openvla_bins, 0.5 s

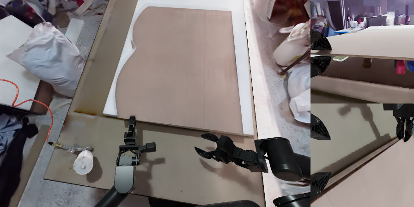R 227 199 773, -56 -9 83, 55 -78 29, 62. L -126 86 865, -2 -74 67, 4 67 74, 10. Camera 948, -5 -38 -92

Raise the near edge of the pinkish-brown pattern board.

128 128 128 128 128 128 151 126 85 53 106 125 130 0
